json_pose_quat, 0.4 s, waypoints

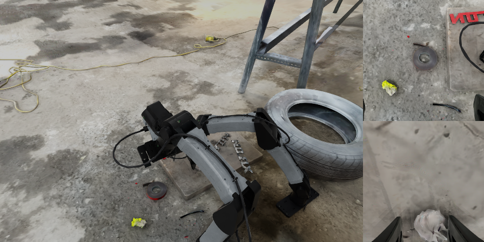R 350 49 49, 2 2 -100, -15 -99 -2, 43. L 277 268 309, 50 0 -86, -2 -100 -1, 98. Camera -250 505 916, 66 -41 -63, -53 -85 0
{"right": {"position": [0.350, 0.049, 0.049], "rotation": [0.011, -0.997, 0.076, -0.010], "gripper": 0.043}, "left": {"position": [0.277, 0.268, 0.309], "rotation": [0.001, -0.965, 0.009, -0.261], "gripper": 0.098}}

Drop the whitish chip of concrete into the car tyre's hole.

{"right": {"position": [0.345, 0.043, 0.041], "rotation": [0.002, -0.997, 0.072, -0.001], "gripper": 0.032}}
